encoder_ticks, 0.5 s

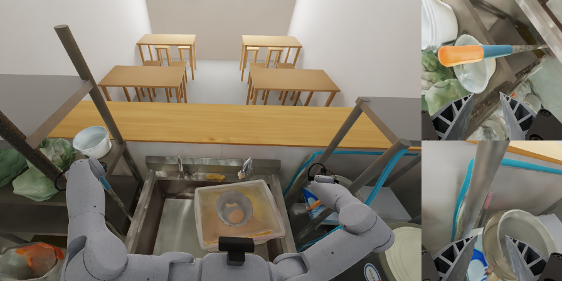R joints 60 -47 -100 -92 137 7 -24, 519 -560 527, 60 -50 -62, -37 -87 33, 35. L joints 80 59 -56 -86 -57 23 -50, 312 644 725, 33 52 -79, -50 -62 -61, 33. Camera -112 74 1457, 70 3 -71, 4 -100 0
2728,1519,910,1006,3609,2123,1779,35,2959,2718,1408,1074,1400,2306,1484,33

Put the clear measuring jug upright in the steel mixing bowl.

2703,1551,942,1044,3704,2194,1732,36,2959,2718,1408,1074,1400,2306,1484,32
